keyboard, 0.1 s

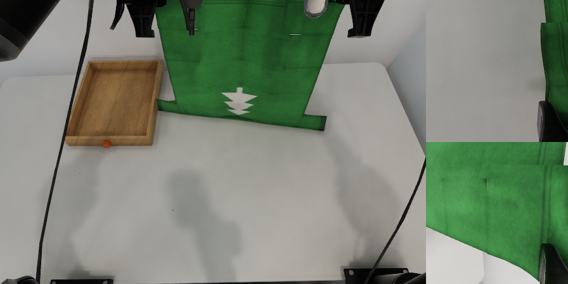R 171 239 385, -11 72 69, 4 -69 72, 12. L -88 242 412, 18 64 74, -5 76 -65, 12. Camera 621, -3 87 49, 100 4 0

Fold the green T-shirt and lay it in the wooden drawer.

R> a1 f3 s4 x12 L> f3 s4 k1 x12
